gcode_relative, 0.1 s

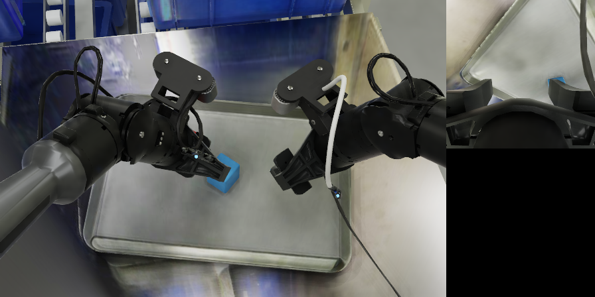R 358 -110 81, 37 22 -90, -50 86 1, 85. L 392 46 81, 38 -33 -87, 66 76 0, 34. Camera 8 54 710, 51 -7 -86, -14 -99 0

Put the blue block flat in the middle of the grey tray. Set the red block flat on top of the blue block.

T1 G91 G1 X-1.1 Y-8.3 Z0.3 A0.0 B0.2 C-1.1 S85.8
T2 G91 G1 X-2.5 Y-6.5 Z-0.7 A0.0 B0.2 C-0.7 S0.0
